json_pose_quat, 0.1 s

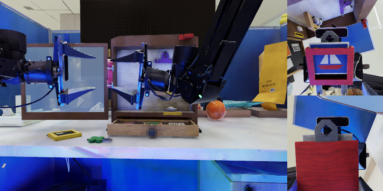R 437 61 163, 12 98 13, 27 9 -96, 65. L 438 118 166, 36 -93 1, -26 -10 96, 77. Camera -39 -17 124, 100 0 -3, 0 -100 0
{"right": {"position": [0.437, 0.061, 0.163], "rotation": [0.738, -0.658, -0.044, -0.143], "gripper": 0.065}, "left": {"position": [0.438, 0.118, 0.166], "rotation": [0.672, 0.704, 0.032, 0.228], "gripper": 0.077}}

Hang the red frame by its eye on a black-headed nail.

{"right": {"position": [0.440, 0.060, 0.163], "rotation": [0.739, -0.656, -0.041, -0.148], "gripper": 0.025}, "left": {"gripper": 0.078}}
